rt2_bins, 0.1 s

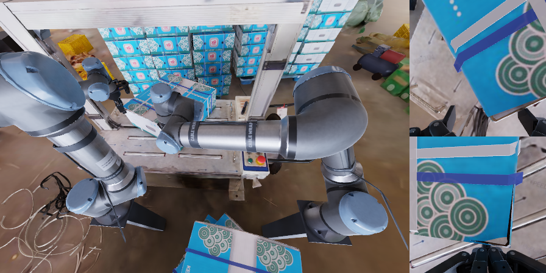R 337 238 148, 12 14 -98, -40 -90 -17, 0. L 540 586 151, 16 10 -98, -82 -53 -19, 88. Camera -115 3 757, 59 7 -80, 7 -100 -4

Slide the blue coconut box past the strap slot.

0 128 128 128 127 128 127 255 125 128 127 128 127 128 0
